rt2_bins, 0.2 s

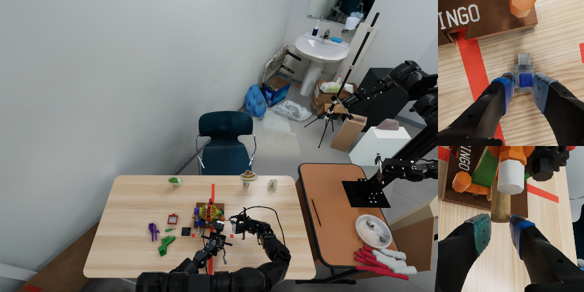R 350 -128 97, 45 74 -50, 76 -4 64, 15. L 280 -58 25, 48 -13 -87, -27 -96 -1, 16. Camera -68 -62 1273, 62 0 -78, -1 -100 -1

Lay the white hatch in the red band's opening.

0 128 128 128 128 128 128 255 127 128 128 128 129 127 255
